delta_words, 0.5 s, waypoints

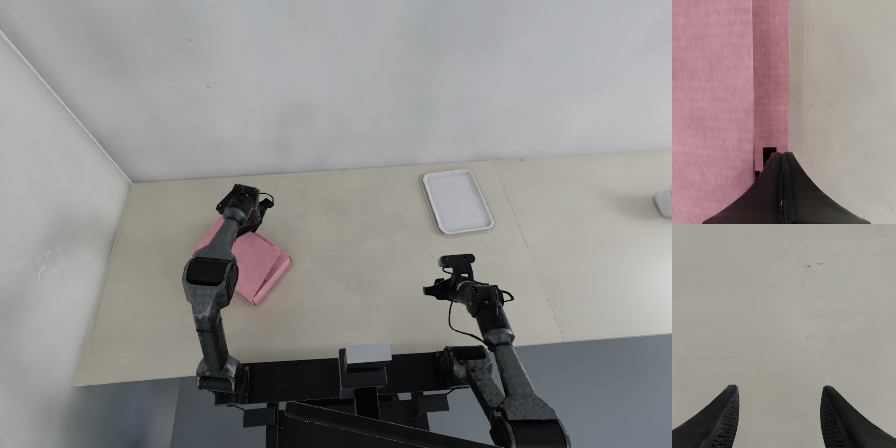R 304 911 314, -3 90 44, 100 1 7, 47. L -267 964 523, -14 98 11, 59 -1 81, 0. Camera 1070, 0 87 49, 100 0 0

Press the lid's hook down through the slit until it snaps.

R open 1 L left 10 up 30 near 12 tipaway 1 ccw 1
